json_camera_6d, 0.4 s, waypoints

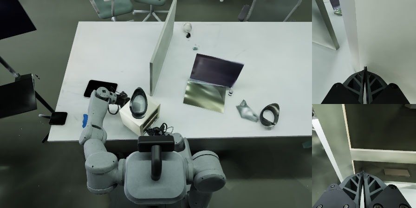R -63 172 1239, -73 -18 66, 56 -71 42, 0. L -143 -3 1328, 79 19 58, 15 86 -48, 0. Camera 1231, 2 -49 -87
{"right": {"position": [-0.063, 0.172, 1.239], "rotation": [-0.395, -0.677, -0.621, 0.559, -0.714, 0.422], "gripper": 0.000}, "left": {"position": [-0.143, -0.003, 1.328], "rotation": [0.593, -0.469, -0.655, 0.150, 0.863, -0.483], "gripper": 0.000}}

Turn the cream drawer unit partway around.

{"right": {"position": [-0.056, 0.170, 1.238], "rotation": [-0.394, -0.674, -0.625, 0.551, -0.717, 0.427], "gripper": 0.000}, "left": {"position": [-0.150, 0.000, 1.327], "rotation": [0.593, -0.472, -0.652, 0.157, 0.863, -0.481], "gripper": 0.000}}
